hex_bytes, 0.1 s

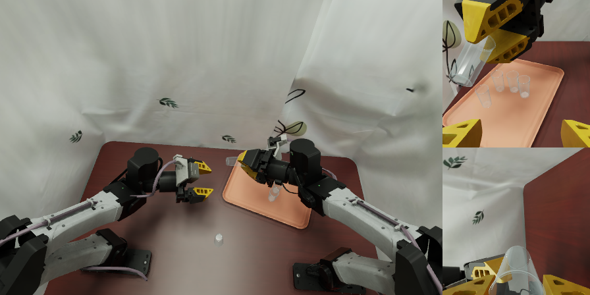R 76 664 390, -84 33 43, 33 94 -6, 30. L -25 676 337, 97 22 14, 12 9 -99, 52. Camera 871, 1 83 55, 100 -2 0

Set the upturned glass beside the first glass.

7F07D681289E7B87BEB2484E7B87EC8148B680E72C
